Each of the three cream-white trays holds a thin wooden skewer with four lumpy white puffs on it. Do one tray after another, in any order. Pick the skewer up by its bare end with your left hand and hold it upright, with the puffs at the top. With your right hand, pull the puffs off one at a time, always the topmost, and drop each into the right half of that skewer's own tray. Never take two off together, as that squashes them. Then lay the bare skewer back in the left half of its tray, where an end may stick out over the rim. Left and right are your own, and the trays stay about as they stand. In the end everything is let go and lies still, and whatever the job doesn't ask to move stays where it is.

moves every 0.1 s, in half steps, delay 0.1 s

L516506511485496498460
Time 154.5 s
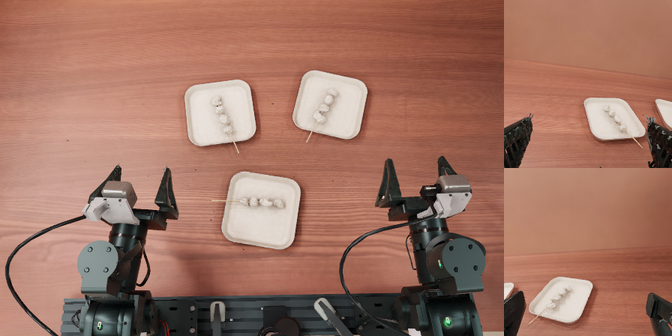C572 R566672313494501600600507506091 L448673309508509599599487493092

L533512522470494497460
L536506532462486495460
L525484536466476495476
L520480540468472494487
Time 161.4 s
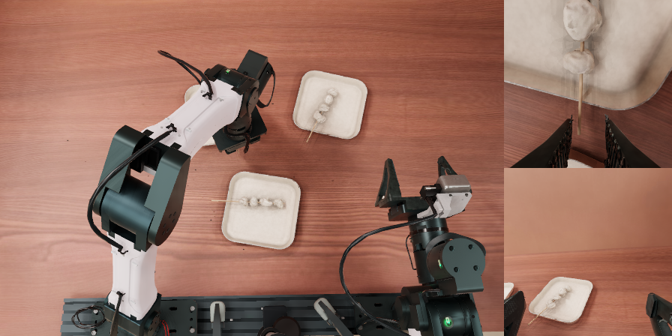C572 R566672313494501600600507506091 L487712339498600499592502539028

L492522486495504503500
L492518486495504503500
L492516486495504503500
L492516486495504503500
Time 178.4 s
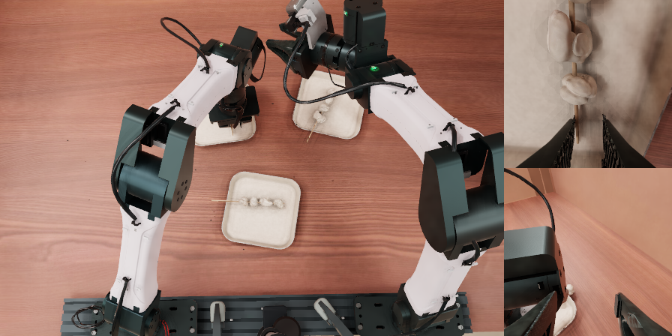C572 R508673375421535551555500584045 L485717355498600499599502517024

L489514493
L491512496
L493510497
L495510496
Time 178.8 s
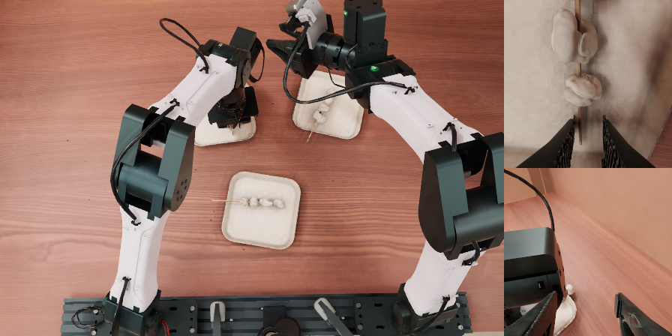C572 R508673375421535551555500584045 L484717354497600498598503517024

L493510497
L493508497
L493508497
L490512495
L486514490
L484516489
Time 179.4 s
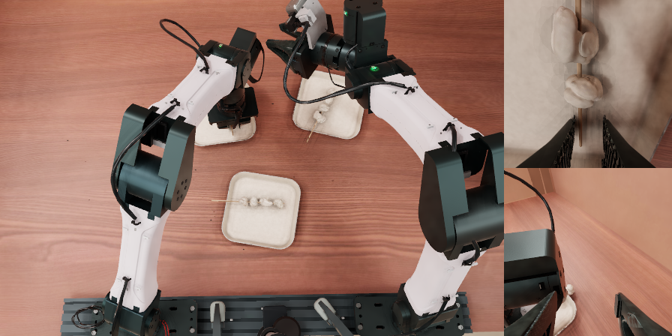C572 R508673375421535551555500584045 L484718354497600498598503517024

L486514490
L485514488
L486514490495500503476
L486514490495500503476
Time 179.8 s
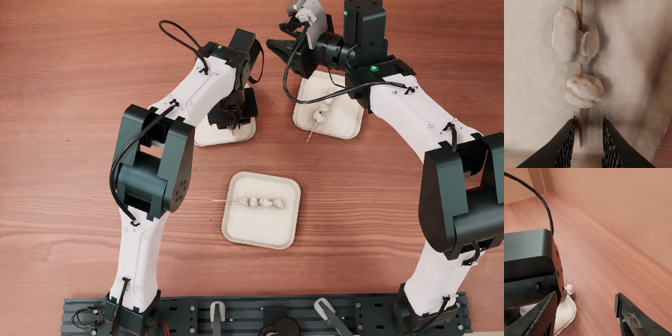C572 R508673375421535551555500584045 L483718354497600499598503518016

L494514490496500500494
L495514489
L495514489
L495514489
L495514489
L495514489
L495514489
L495514489
L495514489
L495514489
L495514489
L495514489
L496492490510510496500
L495470491521518492500
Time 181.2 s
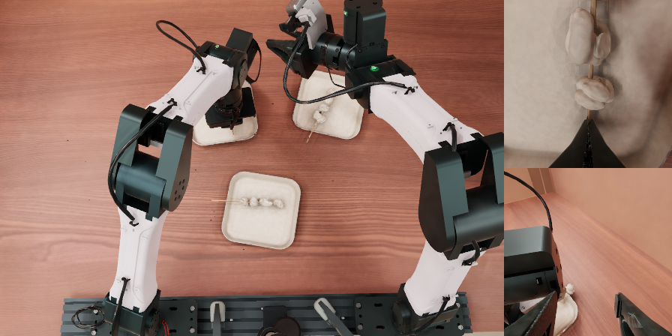C572 R508673375421535551555500584045 L482718354498600500598502518001

L490458492530526488500
L487448494535530488500
L481444500539532487500
L482442504541534486499
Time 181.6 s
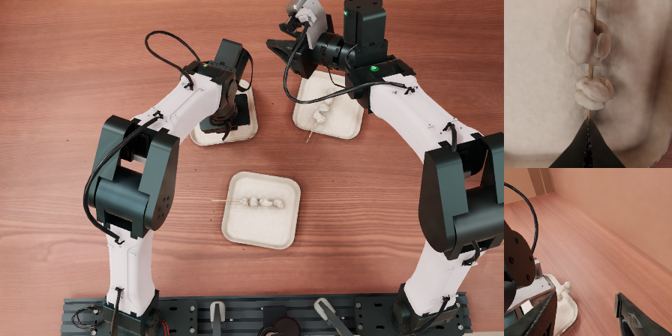C572 R508673375421535551555500584045 L481715353506598518599492507001

L480450503541536486500
L481454500541536486500
L482456497540536489500
L483456496540538489500
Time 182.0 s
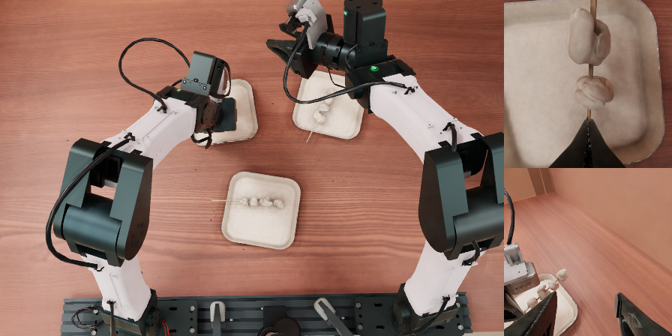C572 R508673375421535551555500584045 L478710354517592536599485493001

R485502479501500502500 L486456499542538488500
R467506457502500503500 L487456498542538488500
R457508437503500505500 L490458495542538488500
R442492425504500507500 L491456494544538487500
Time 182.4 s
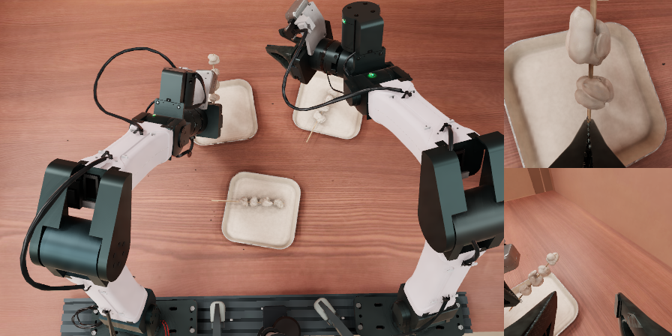C572 R507677373422535551555500584045 L474707355529580552595481476001

R442474425506502510500 L491456494544540487500
R447470429507504512500 L494456494544540487500
R450478430505504511500 L496454493544540487500
R452486431502504511500 L497452492545540486500
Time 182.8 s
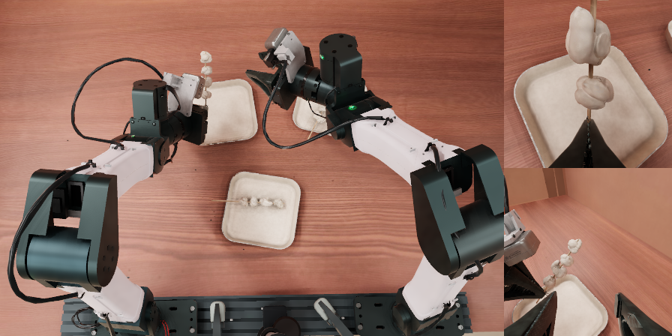C572 R496678360419529551553498585045 L469702356545562564588481457001

R452486431502506511500 L496454490544540487500
R454484432502506511500 L497462488542540488500
R469480453503506508500 L507480484528530492500
R476476465503506508500 L506488480524530492500
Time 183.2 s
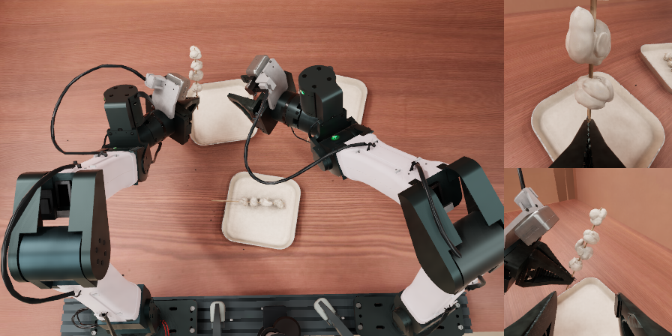C572 R489680351418527551552498585045 L466696356556545569581486443001

R478474469504506510500 L502484485527530490499
R472472470504504510500 L491480489533530489500
R472472473504504510500 L493482485532532487499
R473468484504504510500 L496482482530534488500
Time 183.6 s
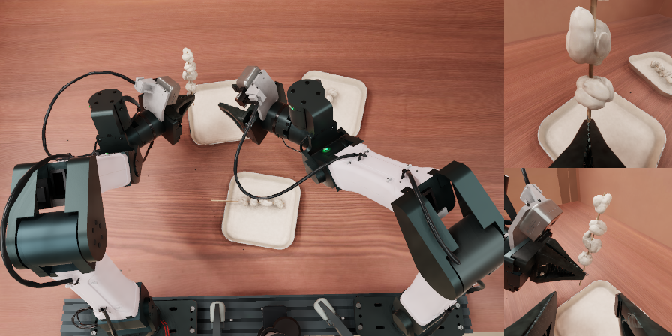C572 R485680347418525552553498585045 L464693357566530569574493433001

R473472486503504508500 L497480480530534488500
R479476489501504506500 L501484483524526492499
R481472495503502508500 L506488487513518494500
R479470501503502508500 L509488492508512497500
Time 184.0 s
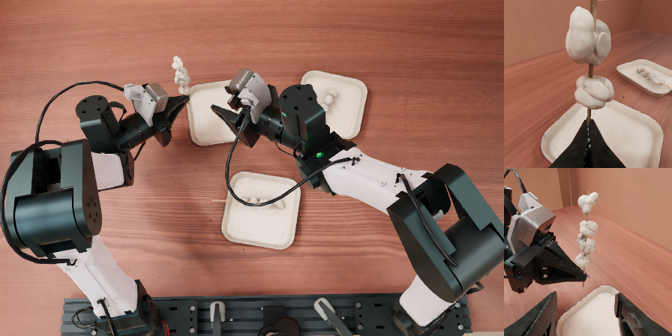C572 R482679346418523553554498584045 L462692355575517564565498424001

R476468503503502508500 L505488497504508500500
R473466505503502508500 L502490499504506500499
R471468506503502508500 L500490500504504500500
R472472508501502506500 L501490502506504501500
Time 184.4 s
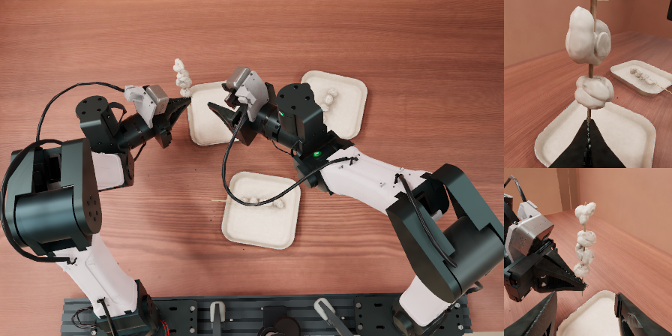C572 R481677347418522553554498584045 L463692354577516562563498422001

R475478506501500506500 L499490503506502501500
R480478503501500506500 L499490503506502501500
R483480499 L499490503
R485478498501500506500 L499490503
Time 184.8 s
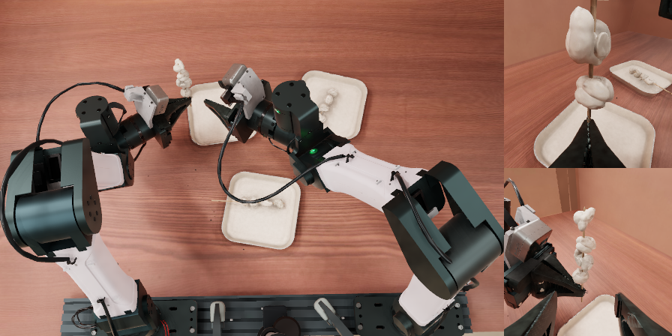C572 R479676348418521554554498584045 L463691354577516562563498422001

R485478498501500506500 L499490503506502501500
R485478498501500506500 L499490503
R485478498501500506500 L499490503
R485478498501500506500 L499490503
R488480500 L498492504
R492486503 L498492504
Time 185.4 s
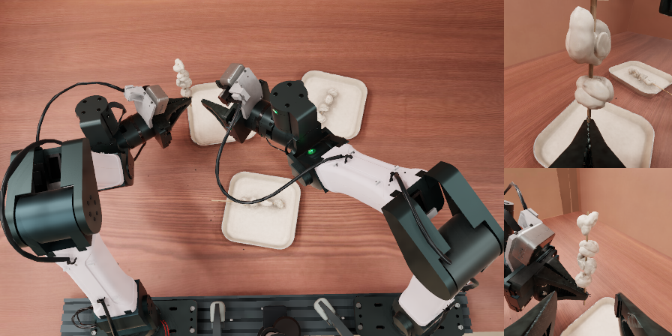C572 R478675347418520553554498584045 L463691354578515561562498422001

R497492502 L499494503
R498494501 L501496502
R497496499 L501496502
R497496499 L501496502
R497496499
R497496499 L501496502
R497496499
L501496502
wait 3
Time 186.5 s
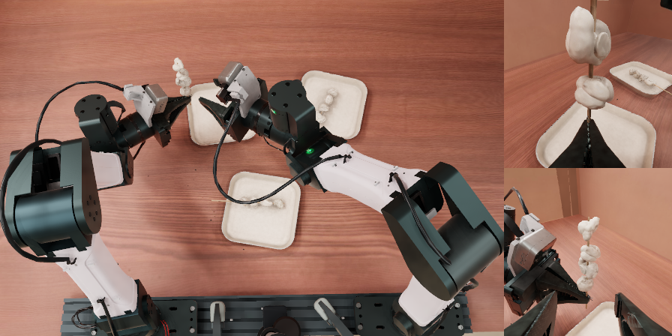C572 R477674347418519554555499584045 L462691354578515561562499421001

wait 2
R484490512
R467480523
R455474530
R453478531
R457484529499502498495
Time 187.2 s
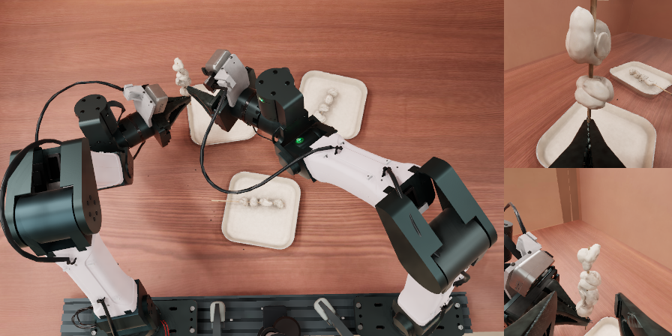C572 R471669351417518553554498584045 L462691354578515561562500421001

R461486529499502498495
R468494524496502498495
R475498520
R486504511497502499495
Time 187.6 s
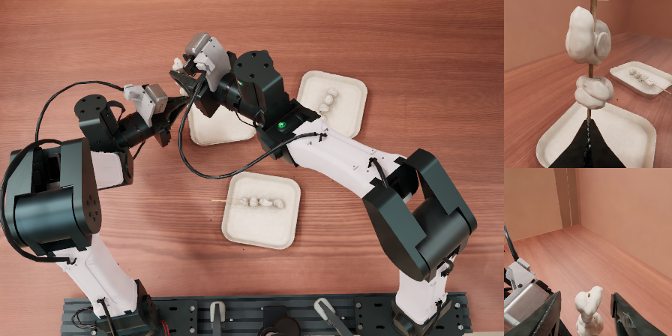C572 R464666356418518554554498584039 L462691354578515561562500421001

R494508506499500498495
R499512503498500497495
R499510503498500497495
R501508502498500497495
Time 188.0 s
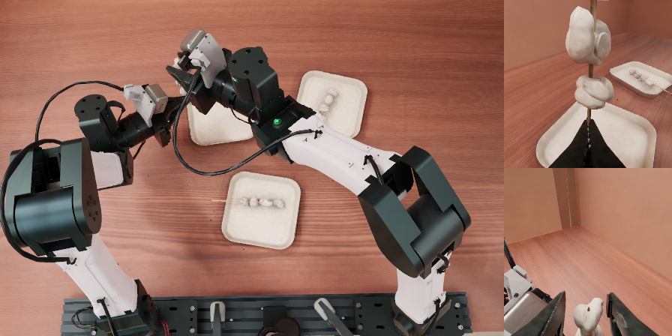C572 R463665357418518554555498584032 L462691354578515561562500421001

R501510502498500497495
R501510502498500497495
R501510502499500498495
R501510502499500498495
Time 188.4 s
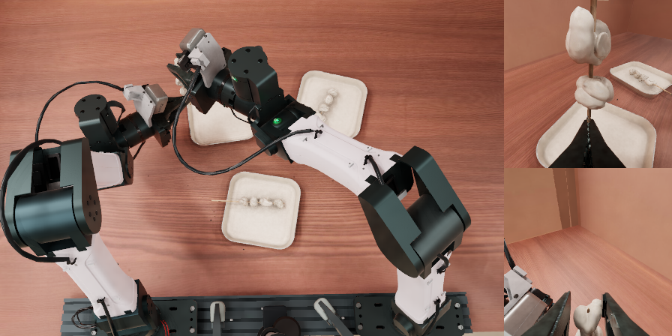C572 R463665357418518554555498584024 L462691354578515561562500421001

R503510501498500497495
R503510501498500497495
R501510502499500498495
R501510502499500498495
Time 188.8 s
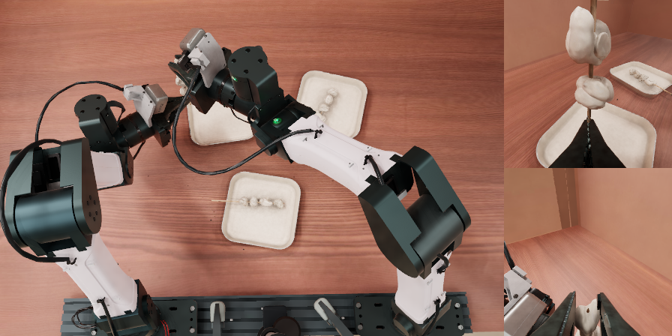C572 R463665357418518554555498584017 L462691354578515561562500421001

R500512500498500497495
R500510500498500497495
R500510500499500498495
R500510500
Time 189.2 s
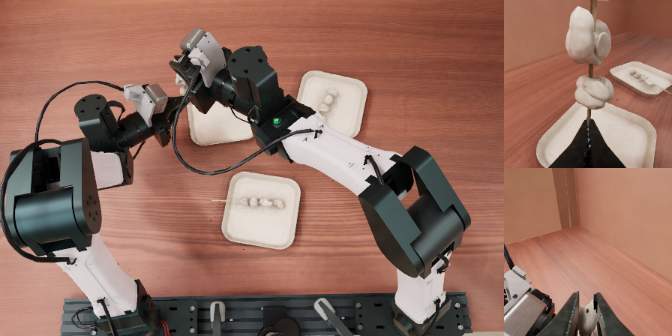C572 R463665357418518554555498584013 L462690354578515561562500421001

R502512499
R502490499498500497509
R503470498
R503446498
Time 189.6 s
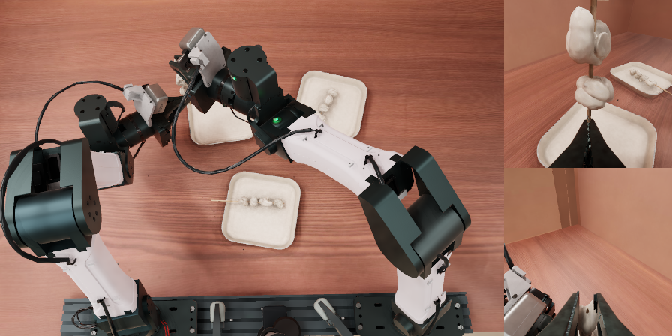C572 R463665357418520554555499584014 L462690354577515561562500422001

R505424497
R507408496506500506500
R507394496510500508500
R512390493511500510500 L501506494
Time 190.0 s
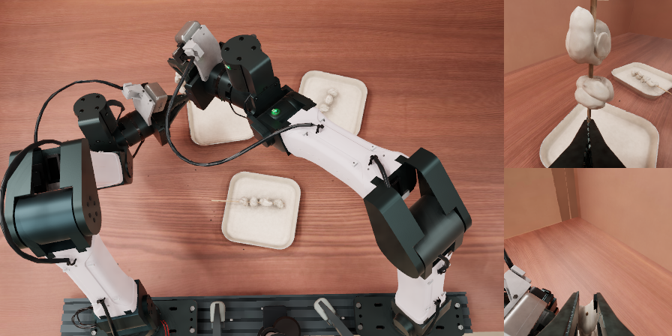C572 R463664357419526553555501584014 L462690355577515562562501422001

R515388491514500510500 L501508494
R528390480514500510500 L501508494
R538392474514500510500 L501510494
R559412466511500507500 L501512494
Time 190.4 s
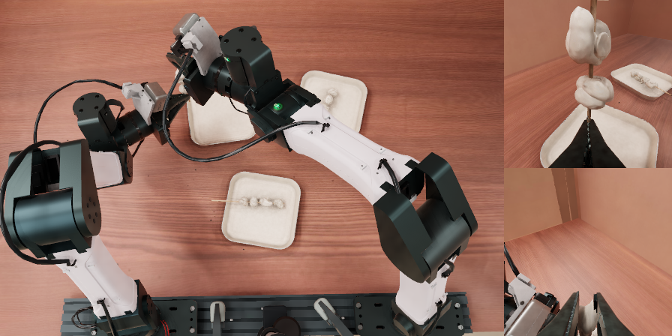C572 R464654356419524553555500584014 L462689355578514562562502422001

R573458462504500500500 L501512494
R570528476493498488500 L501512494
R562570497488498481500 L501512494
R548588513487498480500 L501512494
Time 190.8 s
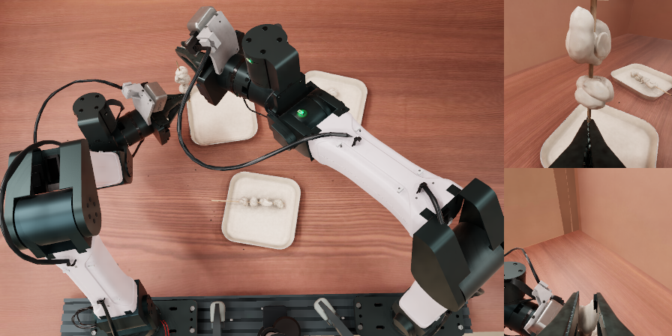C572 R470649352419522554555500583014 L462689355578514562562502422001

R537588515490498480500 L501512494
R531596516489496479500 L501512494
R530616522485496476500 L501512494
R531624523484496474500 L502512496
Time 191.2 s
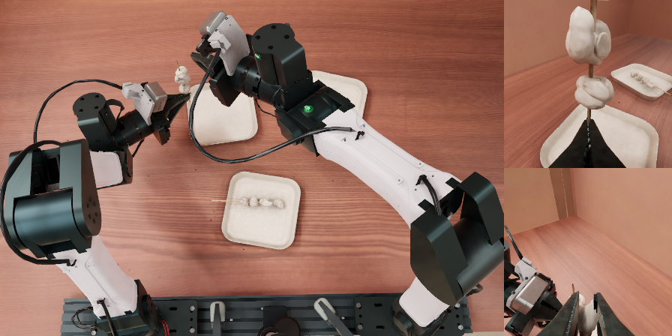C572 R475659355421532553556499583014 L462689355578514562562501422001

R533618522485496476500 L501510497
R531608521486496478500 L499508498
R530602522487496480500 L499508498
R530598522487496480500 L500508500
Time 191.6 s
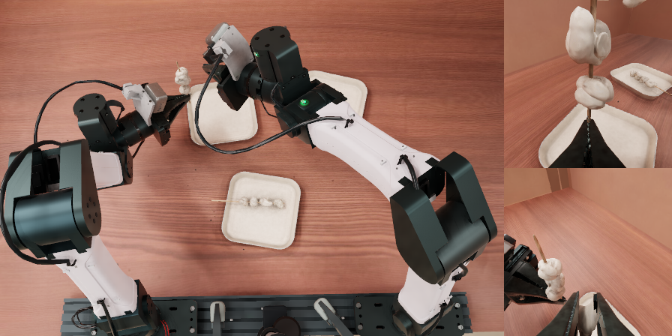C572 R478673359425543550556500583014 L462689354578514561562501422001

R529592524490496480500 L500508500
R527582528491496482500 L502508499
R525576529492496484500 L502508499
R525574529492496484500 L499508498
